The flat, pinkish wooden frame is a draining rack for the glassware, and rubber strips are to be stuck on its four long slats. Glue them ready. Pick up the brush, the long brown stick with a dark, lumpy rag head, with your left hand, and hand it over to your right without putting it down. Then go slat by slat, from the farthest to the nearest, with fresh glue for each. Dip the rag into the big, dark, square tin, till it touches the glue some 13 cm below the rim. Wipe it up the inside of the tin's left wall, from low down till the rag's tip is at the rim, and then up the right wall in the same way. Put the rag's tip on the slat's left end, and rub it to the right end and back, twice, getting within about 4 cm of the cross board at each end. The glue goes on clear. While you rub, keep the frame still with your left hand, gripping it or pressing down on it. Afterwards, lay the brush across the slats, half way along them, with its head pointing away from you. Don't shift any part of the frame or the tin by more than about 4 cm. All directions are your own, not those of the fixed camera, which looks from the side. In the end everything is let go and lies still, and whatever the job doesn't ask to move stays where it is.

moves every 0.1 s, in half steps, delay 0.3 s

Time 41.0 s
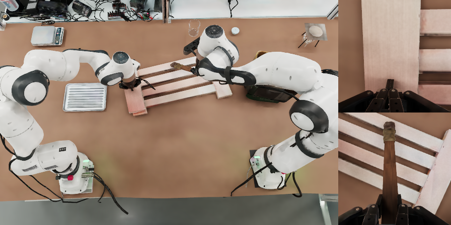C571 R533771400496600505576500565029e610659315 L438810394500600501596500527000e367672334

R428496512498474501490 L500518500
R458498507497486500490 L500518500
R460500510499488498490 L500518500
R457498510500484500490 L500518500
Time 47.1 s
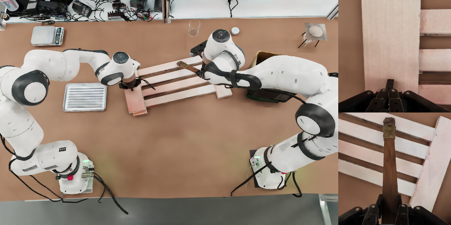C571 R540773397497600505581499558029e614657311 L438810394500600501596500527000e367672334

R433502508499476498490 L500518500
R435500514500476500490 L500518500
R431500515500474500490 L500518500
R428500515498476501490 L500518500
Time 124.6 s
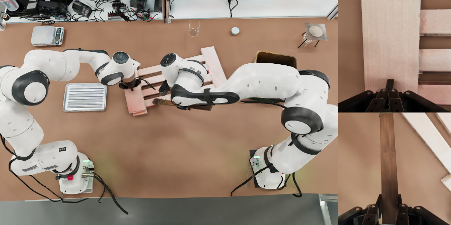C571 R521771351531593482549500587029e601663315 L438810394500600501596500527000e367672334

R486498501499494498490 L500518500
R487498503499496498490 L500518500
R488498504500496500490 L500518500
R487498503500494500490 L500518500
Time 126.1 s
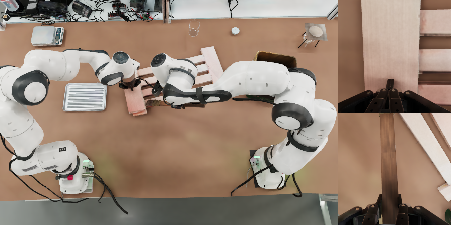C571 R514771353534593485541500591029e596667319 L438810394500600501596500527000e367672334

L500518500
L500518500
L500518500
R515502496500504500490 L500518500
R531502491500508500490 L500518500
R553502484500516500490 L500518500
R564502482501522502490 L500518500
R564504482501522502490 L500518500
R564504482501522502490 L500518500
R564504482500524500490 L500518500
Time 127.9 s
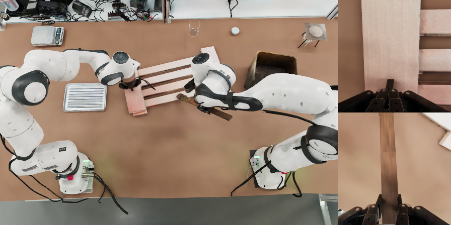C571 R549771345525593472575500566029e617654297 L438810394500600501596500527000e367672334

R558502494500528500490 L500518500
R552502498500524503490 L500518500
R553500500501524502490 L500518500
R556500500501530502490 L500518500
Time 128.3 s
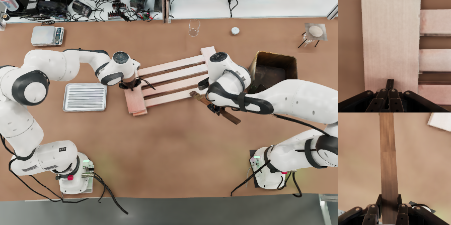C571 R562772343520593468586499551029e623653288 L438810394500600501596500527000e367672334

R549502505500524500490 L500518500
R532502503500514503490 L500518500
R516502501500510500490 L500518500
R493502498501498502490 L500518500
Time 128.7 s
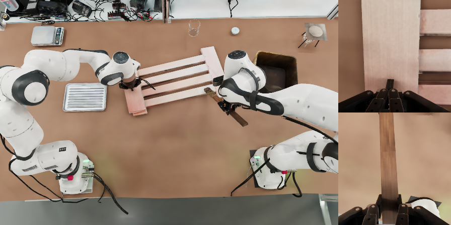C571 R574772344513593465594499533029e627653281 L438810394500600501596500527000e367672334

R465500494501482502490 L500518500
R431500492500472500490 L500518500
R423502498499470498490 L500518500
R444502505500476500490 L500518500
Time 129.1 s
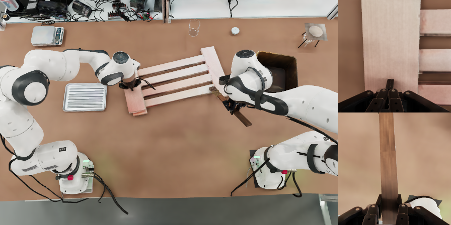C571 R576772343511593465595500531029e628653279 L438810394500600501596500527000e367672334

R444500505500476500490 L500518500
R439498506500472500490 L500518500
R433500508500476500490 L500518500
R434502510499476498490 L500518500
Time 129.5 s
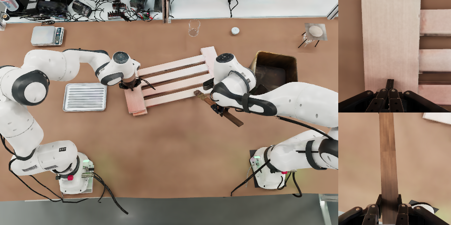C571 R563773342518593468587500550029e623653287 L438810394500600501596500527000e367672334

R438500514499474498490 L500518500
R430498511499474498490 L500518500
R431500515499476498490 L500518500
R433500518500476500490 L500518500
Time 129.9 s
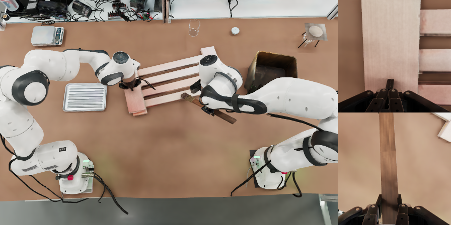C571 R551773344524593473575500566029e618654295 L438810394500600501596500527000e367672334

R428498517500476500490 L500518500
R426500519499476498490 L500518500
R429500522499476498490 L500518500
R426500521499476498490 L500518500
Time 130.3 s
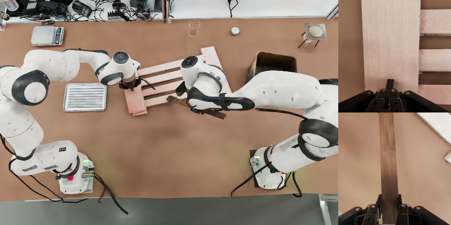C571 R537773346529593478562500579029e610657305 L438810394500600501596500527000e367672334

R456498511500486500490 L500518500
R460498513500488500490 L500518500
R459500516500486500490 L500518500
R457502513499488498490 L500518500
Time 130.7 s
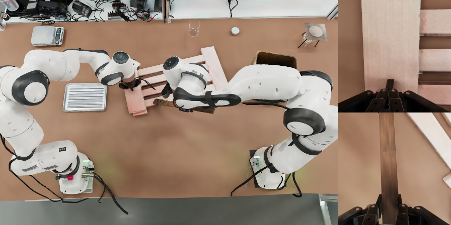C571 R523774349532593482548500588029e601662315 L438810394500600501596500527000e367672334

R489466506 L500518500
R516420505 L500518500
R514428499 L500518500
R502476493 L500518500
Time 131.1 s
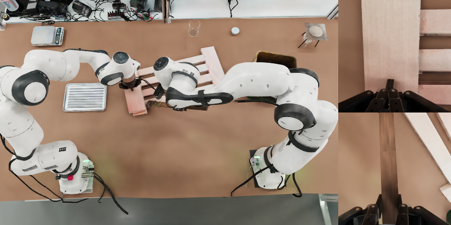C571 R516773352534593485540501592029e597665318 L438810394500600501596500527000e367672334

R494520499 L500518500
R494514505 L500518500
R497490502 L500518500
R502490496 L500518500
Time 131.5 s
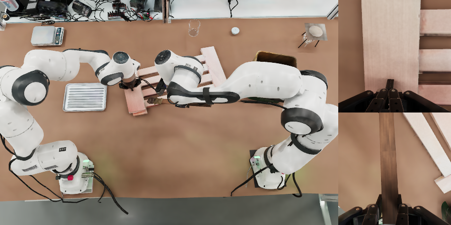C571 R519763352534593485540500592029e600663315 L438810394500600501596500527000e367672334

R502502496 L500518500
R500506500 L500518500
L500518500
L500518500
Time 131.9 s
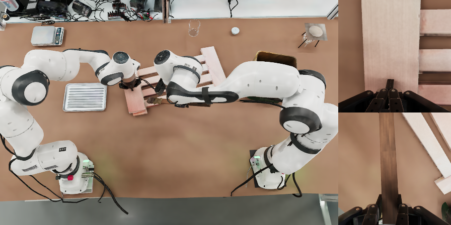C571 R518763352534593485540500592029e599663316 L438810394500600501596500527000e367672334

L500518500
L500518500
L500518500
R506506505502506503490 L500492500
R511514512505512506490 L500466500
R519524521506518511490 L493438500499502498540
R521528521507520512490 L480422497500502503540
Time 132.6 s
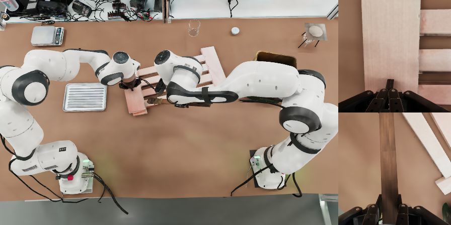C571 R518764352533593485541500591029e600663316 L438810394500600501596500527000e367671333

R520528523508522514490 L480426493498500501540
R516528521510522513490 L478432494498500501540
R511530522510522513490 L474432495500502500540
R507530522510520513490 L471432495498502501540
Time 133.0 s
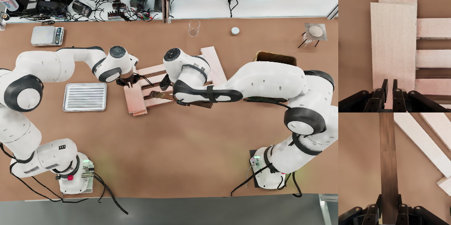C571 R521768356525596484553500585029e603661314 L437799395500600501596500526016e366666326

R506538531511524514490 L484462492498500501540
R502542536515530516490 L495488496498500501540
R496548544517532515490 L503506498499500498533
R488548544518532514490 L500504500499500498525
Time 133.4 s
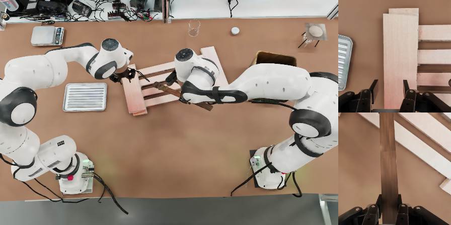C571 R522774361514598488566500575029e607659311 L432786395500600501596500526050e367659315

R480546550518532511490 L498500501500502500516
R477548553518530511490 L500500497500502500508
R485532534513518507490
R482528536512516506490
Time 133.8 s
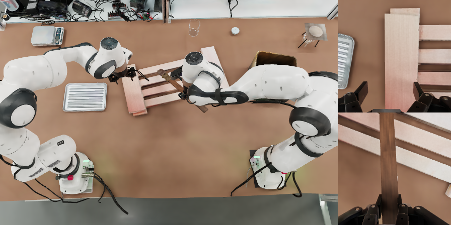C571 R521783370502600497582500557029e607659313 L432785394500600500596500527083e367659314

R478528544515522506490
R476534548514520505490
R477542545514518505490
R475534549515520503490
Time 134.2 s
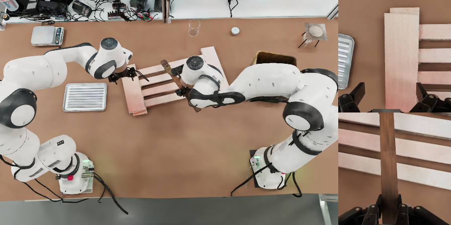C571 R517790378496600507590500543029e604662317 L432785394500600500597500526087e367659314

R475540549516518505490
R483550533512512503490
R492546519510504503490
R496538508508502501490
